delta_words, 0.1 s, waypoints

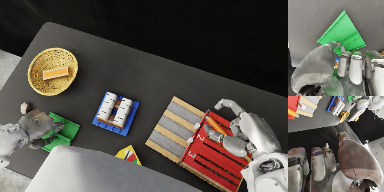R 183 603 168, -62 67 40, -53 1 -85, 50, tips -49 -67 197, -47 -128 196, -21 -78 98, -2 -81 93, 17 -87 81. L -308 824 176, 0 100 0, 39 0 92, 7, tips -39 91 189, -39 105 188, -19 78 100, 0 81 94, 19 84 83. Camera 842, 0 93 36, 100 0 0

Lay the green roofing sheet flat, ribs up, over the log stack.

R right 0 tipright 1 open 3t500499500i500501500 L left 1 up 36 near 1 tipaway 0 close 7t500500500i500500500
